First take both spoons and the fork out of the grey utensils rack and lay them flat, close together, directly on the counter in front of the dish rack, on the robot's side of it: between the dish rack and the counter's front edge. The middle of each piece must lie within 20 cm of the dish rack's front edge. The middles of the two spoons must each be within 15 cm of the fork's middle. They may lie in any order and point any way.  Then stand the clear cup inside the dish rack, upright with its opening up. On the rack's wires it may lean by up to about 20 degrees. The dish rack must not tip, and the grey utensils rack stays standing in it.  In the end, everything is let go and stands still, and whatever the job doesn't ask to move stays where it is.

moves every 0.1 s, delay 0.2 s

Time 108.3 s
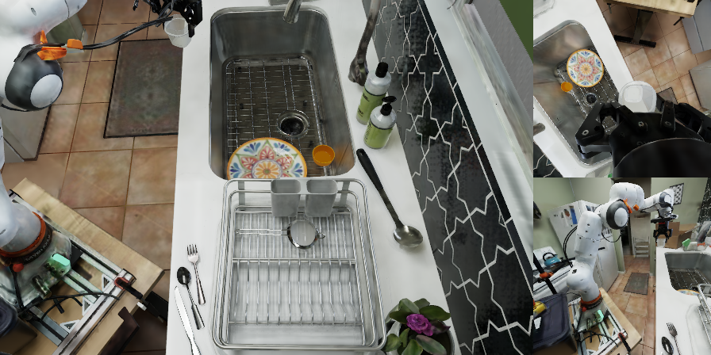C559 R438696478494598483408501540075e378639390

R499497501
R499497500
hold
hold
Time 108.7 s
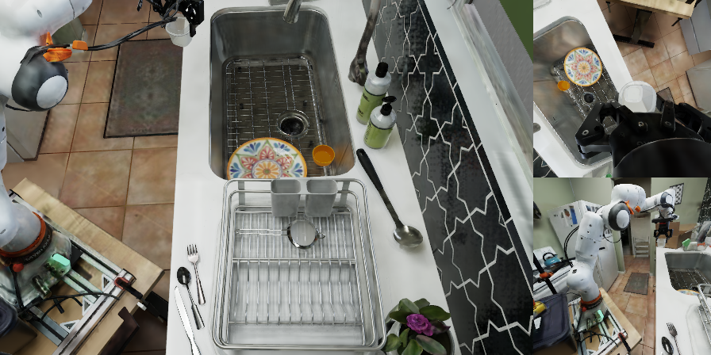C559 R439696479492598484408499539075e380641391

R500501498
R500501498
R500501498
hold
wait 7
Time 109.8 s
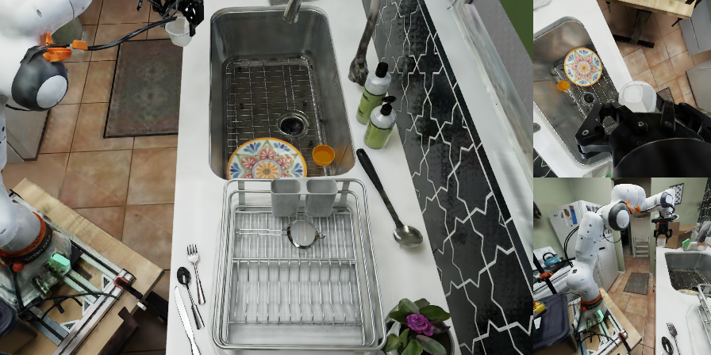C559 R439696479492598484408499539075e379641391

hold
R506498485
R511498471500498500490
R516498460500497500490
R513499466501497500490
R513500465502496500490
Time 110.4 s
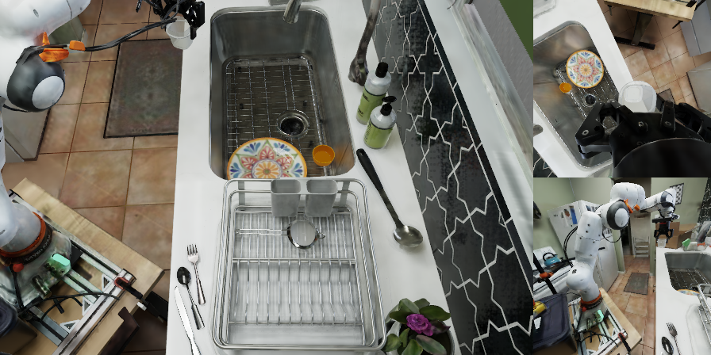C559 R440696474492598483408500538075e379639389

R512501464502496500490
R513501460502495499490
R510501468502496499490
R510500466502496499490
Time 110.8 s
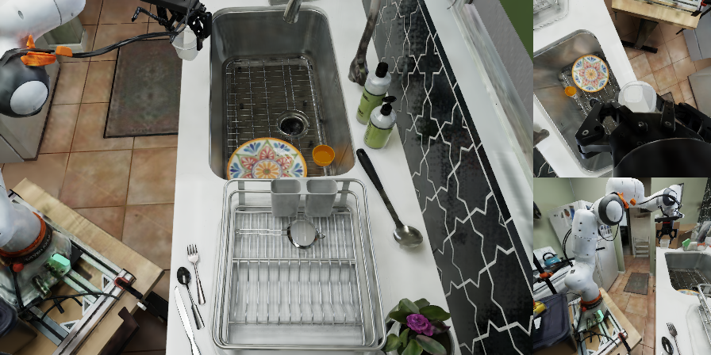C559 R445696463492598482407499536075e376634383

R510500465501495500490
R513501461501495500490
R511501470502496500490
R512501469502496499490
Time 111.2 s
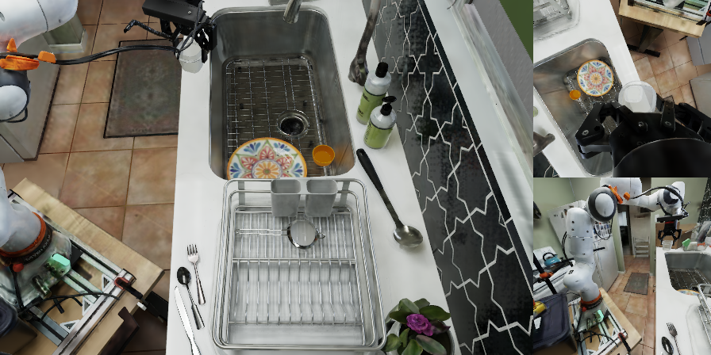C559 R449695451493598482406499534075e373631377

R512500468502495499490
R514500463502494499490
R511500472503495499490
R512500471503495499490
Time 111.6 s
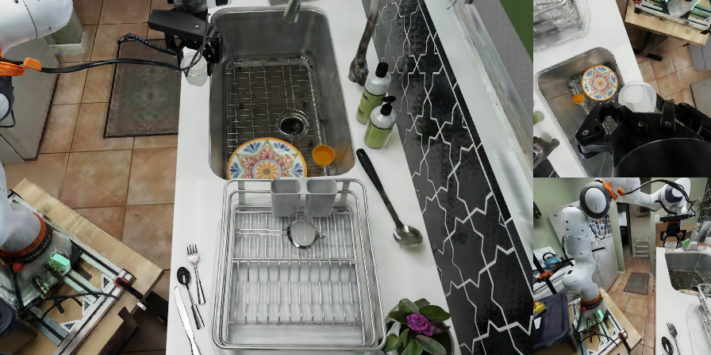C559 R454695439493598481405499531075e370628373

R512500469502495499490
R515500464502495499490
R512500473502495499490
R513499472502495499490
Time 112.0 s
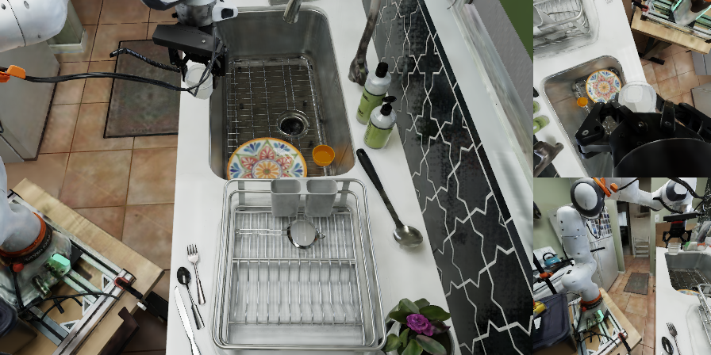C559 R458695428494598482404499528075e367626369

R514499470502495499490
R516499466502495499490
R514500473502495499490
R515500472502495499490
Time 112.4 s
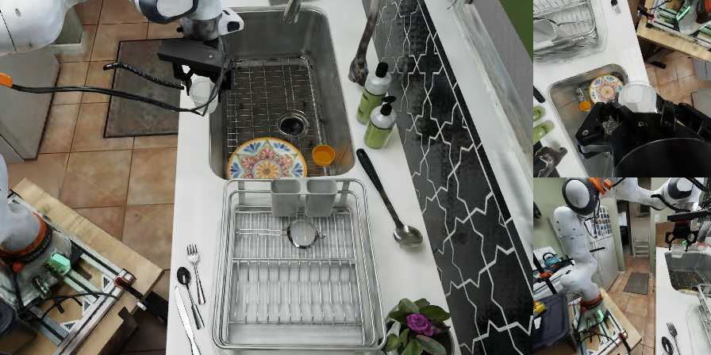C559 R461695417494598481403499525075e365625366

R515500471502494499490
R518499466502494499490
R515499474502495499490
R516499472501495498490
